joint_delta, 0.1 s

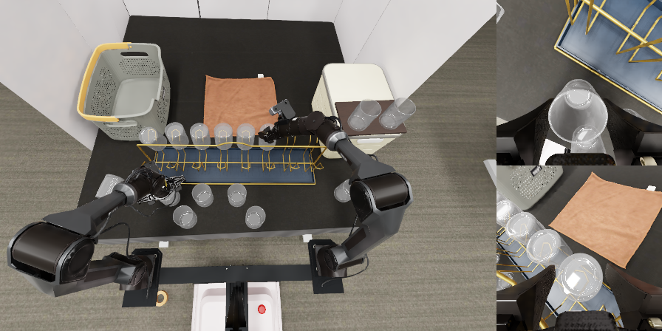R joints 13 106 -74 41 36 -50, 437 -130 165, 42 50 -76, 58 -79 -19, 76. L joints -18 89 -37 12 37 -57, 244 248 71, 15 9 -98, 47 -88 -1, 66. Camera 0 0 850, 40 -6 -92, -5 -100 4

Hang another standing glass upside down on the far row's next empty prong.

R501498491482516519501 L500486489493524504490
